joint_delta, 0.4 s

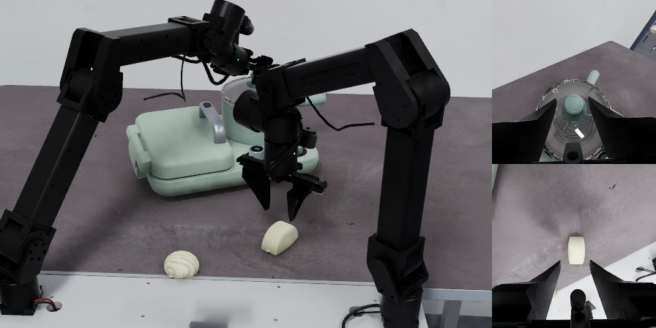R joints 46 91 64 -64 0 80, 184 -109 73, -1 0 -100, -56 -83 1, 52. L joints -35 131 122 -26 0 0, 530 -54 186, 67 -45 -59, -56 -83 0, 57. Camera -835 -107 752, 87 5 -50, 5 -100 0

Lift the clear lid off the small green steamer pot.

R500503497504500500499 L499498495505500500460
